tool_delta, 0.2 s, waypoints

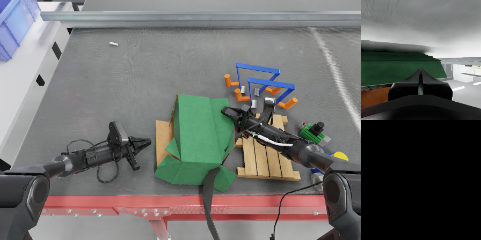R 144 600 443, -73 16 66, -24 -97 -2, 3. L -117 693 389, 84 30 46, -48 0 88, 0. Camera 746, 0 82 57, 100 1 0

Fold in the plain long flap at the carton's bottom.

R500500500500500500497 L502464513503499502500
